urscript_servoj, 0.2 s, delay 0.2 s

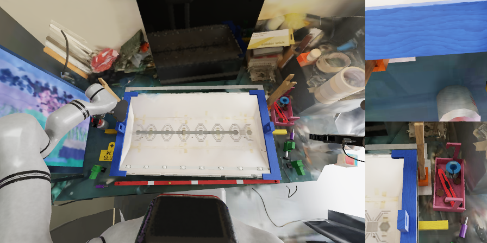R joints 0 60 -58 -110 -100 -105 190, 278 -433 242, 34 0 -94, 0 -100 0, 53. L joints -58 -78 153 52 118 76 -123, 401 473 72, 6 56 -82, -99 11 0, 32. Camera 146 -4 750, 35 6 -94, 2 -100 -6
servoj([0.0014, 1.0536, -1.0081, -1.9181, -1.7379, -1.8304, 3.3185]) # right
rq_move(49) # right
servoj([-1.0070, -1.3585, 2.6697, 0.9083, 2.0620, 1.3185, -2.1418]) # left
rq_move(132) # left

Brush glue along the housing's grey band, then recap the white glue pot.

servoj([-0.9990, -1.3894, 2.6748, 0.8718, 2.0761, 1.2992, -2.1379]) # left
rq_move(175) # left
